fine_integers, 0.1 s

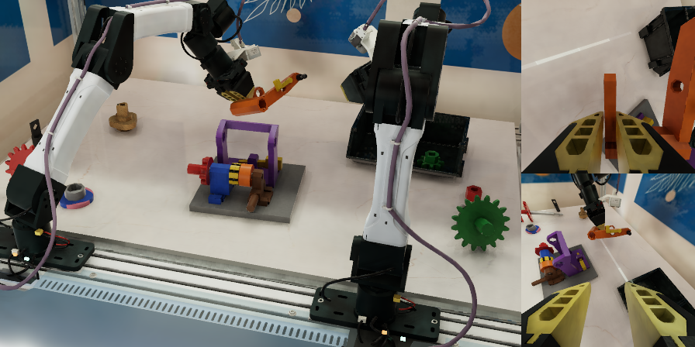R 389 -193 223, 43 73 -53, 88 -46 9, 43. L 503 61 112, 20 -54 -82, -42 -80 42, 12. Camera -816 -344 756, 82 23 -52, 27 -96 0
38915,-19274,22287,-20414,-13149,-11963,4273,50263,6090,11216,25414,-4997,4224,1184

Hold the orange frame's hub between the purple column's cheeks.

41400,-17002,23234,-18949,-14036,-12987,4288,50384,4050,11462,23282,-7705,5238,0
